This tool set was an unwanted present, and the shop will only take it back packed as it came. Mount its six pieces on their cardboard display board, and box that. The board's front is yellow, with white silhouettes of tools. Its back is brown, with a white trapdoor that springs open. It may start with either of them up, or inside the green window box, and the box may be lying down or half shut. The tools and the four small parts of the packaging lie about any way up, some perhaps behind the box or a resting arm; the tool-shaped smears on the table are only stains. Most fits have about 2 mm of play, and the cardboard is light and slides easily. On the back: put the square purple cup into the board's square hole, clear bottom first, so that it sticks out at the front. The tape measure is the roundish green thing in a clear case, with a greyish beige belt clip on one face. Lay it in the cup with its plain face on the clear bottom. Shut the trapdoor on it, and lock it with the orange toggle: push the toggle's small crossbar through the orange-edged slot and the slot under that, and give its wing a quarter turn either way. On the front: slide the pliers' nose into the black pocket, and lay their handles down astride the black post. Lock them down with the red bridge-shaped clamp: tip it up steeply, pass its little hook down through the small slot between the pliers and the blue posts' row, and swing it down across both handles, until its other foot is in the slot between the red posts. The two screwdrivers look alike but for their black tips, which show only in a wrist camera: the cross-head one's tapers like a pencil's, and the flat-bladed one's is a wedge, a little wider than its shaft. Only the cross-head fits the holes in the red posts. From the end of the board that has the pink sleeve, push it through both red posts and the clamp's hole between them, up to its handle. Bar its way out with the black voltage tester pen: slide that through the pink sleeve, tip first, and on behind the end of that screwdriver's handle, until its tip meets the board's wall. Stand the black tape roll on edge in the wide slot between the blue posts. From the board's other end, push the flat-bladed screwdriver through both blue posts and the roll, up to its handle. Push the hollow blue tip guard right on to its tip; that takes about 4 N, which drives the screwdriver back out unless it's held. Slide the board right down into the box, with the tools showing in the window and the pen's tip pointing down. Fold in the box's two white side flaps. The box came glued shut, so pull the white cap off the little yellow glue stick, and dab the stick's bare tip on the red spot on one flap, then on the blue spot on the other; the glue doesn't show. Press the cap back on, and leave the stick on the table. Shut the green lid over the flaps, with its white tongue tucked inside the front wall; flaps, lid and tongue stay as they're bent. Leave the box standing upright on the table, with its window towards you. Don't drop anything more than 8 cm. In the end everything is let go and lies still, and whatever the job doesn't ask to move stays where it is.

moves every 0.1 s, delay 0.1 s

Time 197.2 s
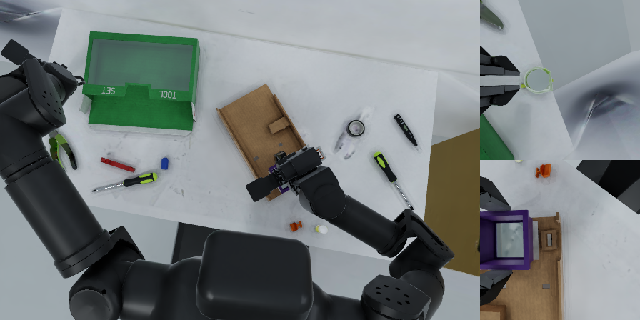C582 R535780278500600500451500587080e600728223 L368779347458587528555500584014e411659286

L500500502
L501499502
L501499502
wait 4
R499502500
R498504500
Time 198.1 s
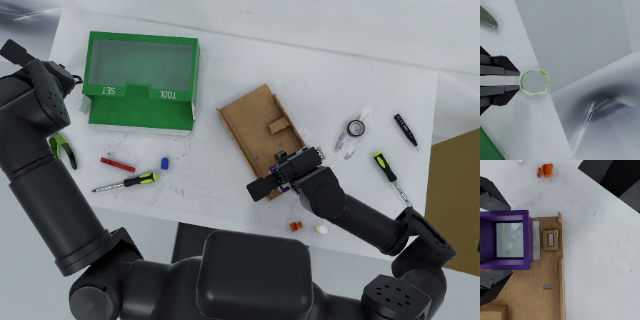C582 R535780278500600501451499587080e601727224 L367780348458587527554500584014e412662287

R498505500500499501490
R497505500e504494508
R498506499499499500490e504493511
R500504501
